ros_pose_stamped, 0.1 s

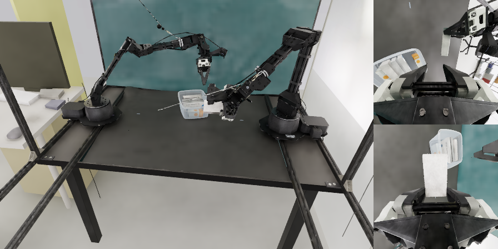R -26 -169 130, 64 31 -70, 74 -1 67, 48. L 81 -76 204, -52 -16 -84, -85 -2 53, 46. Camera -985 -125 665, 83 11 -55, 13 -99 0
right_pose: {position: {x: -0.0260, y: -0.1686, z: 0.1300}, orientation: {x: 0.613, y: 0.688, z: 0.358, w: 0.148}}
right_gripper: {position: 0.0478}
left_pose: {position: {x: 0.0813, y: -0.0757, z: 0.2042}, orientation: {x: 0.698, y: -0.657, z: -0.142, w: 0.246}}
left_gripper: {position: 0.0460}

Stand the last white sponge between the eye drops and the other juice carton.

right_pose: {position: {x: -0.0002, y: -0.1476, z: 0.1437}, orientation: {x: 0.589, y: 0.679, z: 0.399, w: 0.183}}
right_gripper: {position: 0.0028}
left_pose: {position: {x: 0.0756, y: -0.0787, z: 0.2122}, orientation: {x: 0.690, y: -0.661, z: -0.138, w: 0.260}}
left_gripper: {position: 0.0463}
